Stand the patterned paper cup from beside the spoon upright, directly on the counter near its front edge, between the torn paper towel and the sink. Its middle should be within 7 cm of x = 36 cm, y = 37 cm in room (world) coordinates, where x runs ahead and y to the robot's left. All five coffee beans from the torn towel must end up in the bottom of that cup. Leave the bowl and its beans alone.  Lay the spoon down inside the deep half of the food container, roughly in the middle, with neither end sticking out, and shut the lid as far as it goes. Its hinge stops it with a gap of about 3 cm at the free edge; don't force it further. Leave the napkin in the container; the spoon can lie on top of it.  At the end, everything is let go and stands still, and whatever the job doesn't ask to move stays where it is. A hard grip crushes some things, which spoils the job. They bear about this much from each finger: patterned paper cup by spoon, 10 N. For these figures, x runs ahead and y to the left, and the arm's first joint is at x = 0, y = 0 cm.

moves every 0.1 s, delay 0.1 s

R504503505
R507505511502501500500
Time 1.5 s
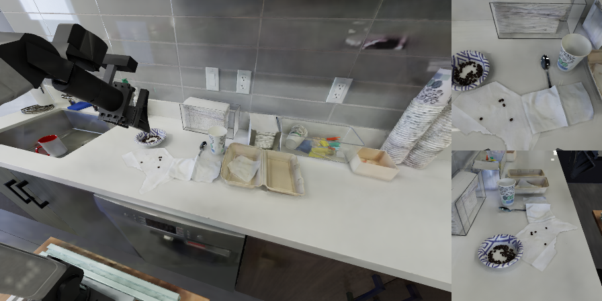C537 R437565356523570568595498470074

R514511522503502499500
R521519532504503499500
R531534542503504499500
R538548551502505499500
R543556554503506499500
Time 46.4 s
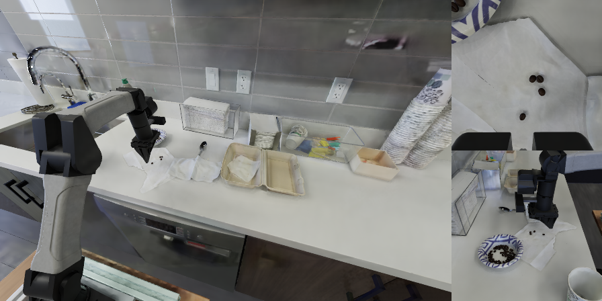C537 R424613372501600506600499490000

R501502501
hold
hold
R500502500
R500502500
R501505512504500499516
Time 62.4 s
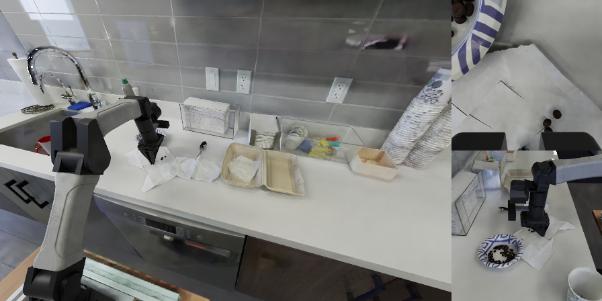C537 R424622380502600509599499489004

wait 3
R500494500501500500500
R500488500503500500500
R500481500505500500500
R500474500507500499500
R500468500508500499500
R500461500510500499500
R500462500510500499500
R500464500510500499500
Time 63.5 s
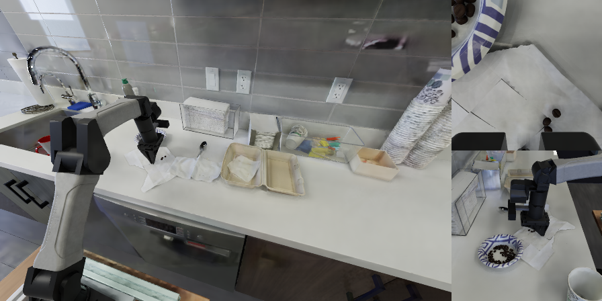C537 R424621380502600509599499489004

R500467500509500499500
R500472500507500499500
R500475499506500500500
R500475499506500500500
R499476499506500500500
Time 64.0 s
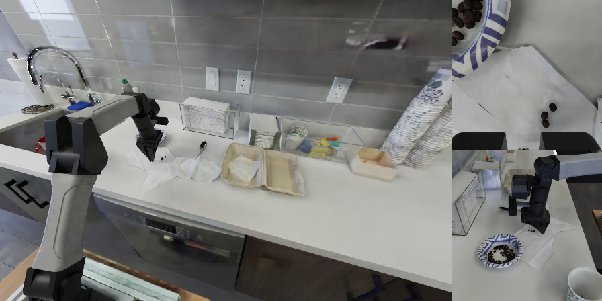C537 R424618380502599512599499489004

R500479499505500500500
R500488499503500500500
R499498499
R500505499
R500505499
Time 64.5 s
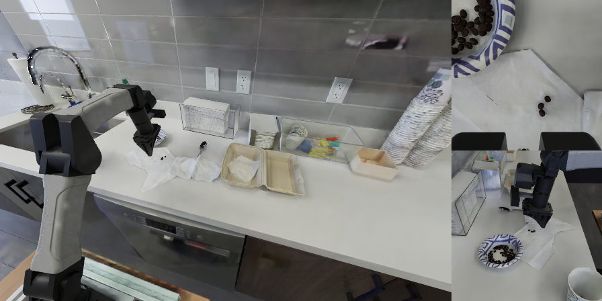C537 R424611380503598519599499489004

R500505499
R499505500
R499505500
R499505500
R500505500
R500505500
R500505500
R496500502500499500500
R492496503502498500500
R480484505506495499500
R469472508510492499500
R456455509515488499500
R450439509520487500500
R447427507525486500500
R446422505527486501500
